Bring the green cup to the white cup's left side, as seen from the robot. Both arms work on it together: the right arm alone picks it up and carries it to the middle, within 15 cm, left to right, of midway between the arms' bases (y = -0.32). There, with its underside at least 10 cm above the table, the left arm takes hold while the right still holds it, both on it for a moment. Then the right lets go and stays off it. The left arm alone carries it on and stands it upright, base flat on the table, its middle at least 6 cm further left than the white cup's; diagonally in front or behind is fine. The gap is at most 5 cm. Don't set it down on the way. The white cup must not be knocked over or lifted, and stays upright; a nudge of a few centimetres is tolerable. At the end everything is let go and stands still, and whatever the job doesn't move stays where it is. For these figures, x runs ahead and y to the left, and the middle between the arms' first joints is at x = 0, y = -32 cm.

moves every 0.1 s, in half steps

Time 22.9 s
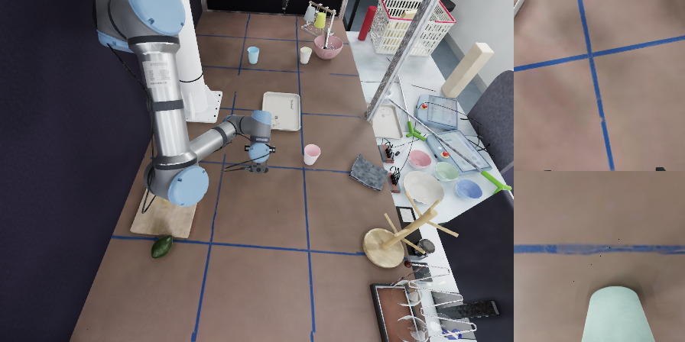C555 R511740446504572570400499506073 L552703726493600501477499403088

R502500500500500500460
hold
R502482504500502498490
R505464510
R513436545
R521416580
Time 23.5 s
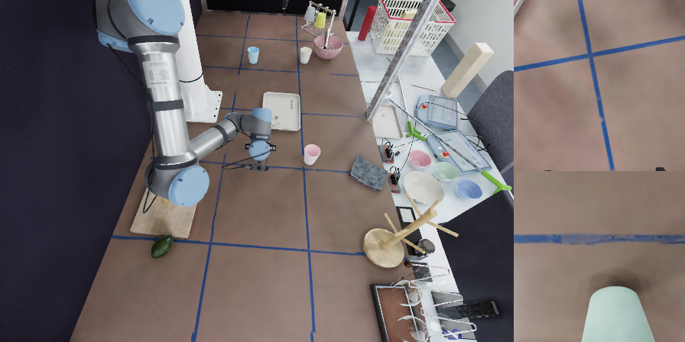C555 R512736448504572569400500507073 L552703726493600501477499403088

R529404614
R535400635
R536398647
R529422616
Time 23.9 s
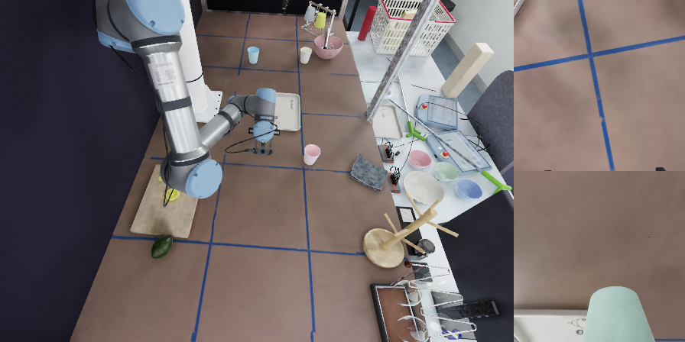C555 R516725463505572569400500507073 L552703726493600501477499403088

R529422620
R530420623
R533412635
R536406647
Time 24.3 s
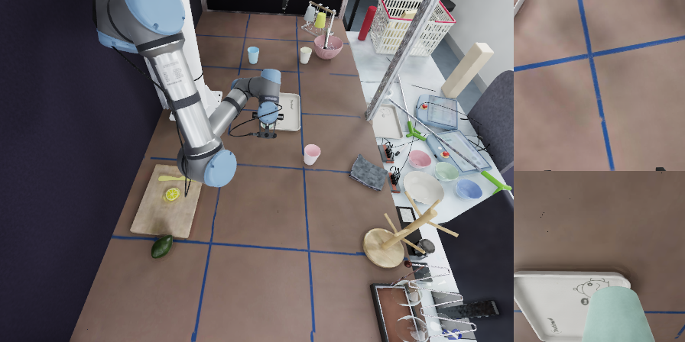C555 R520715478505572569400500507073 L552703726493600501477499403088

R537404653
R527426618
R527426620
R526424624
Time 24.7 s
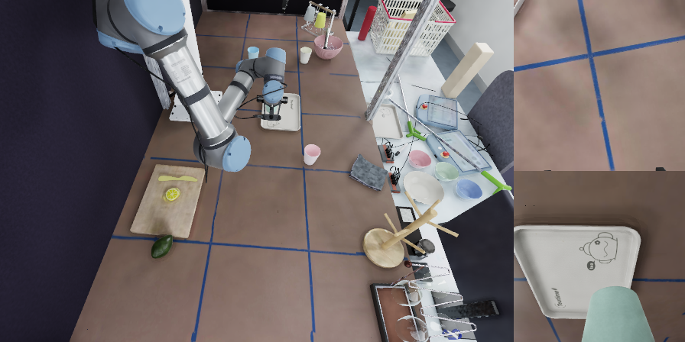C555 R524705494505572569400500507073 L552703726493600501477499403088

R531416637
R532410647
R529418634
R525430616
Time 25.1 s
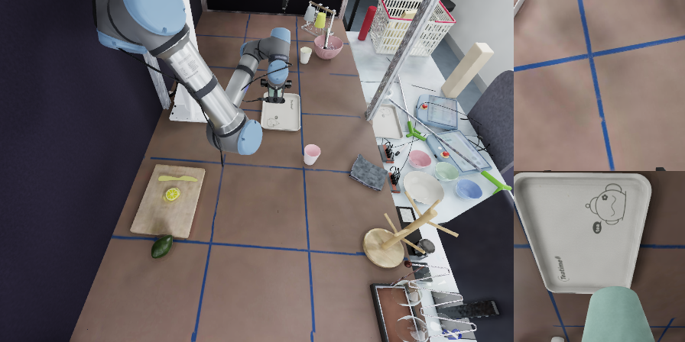C555 R528695510505572569400500507073 L552703726493600501477499403088

R515452581
R508470551
R503484528
R500494516
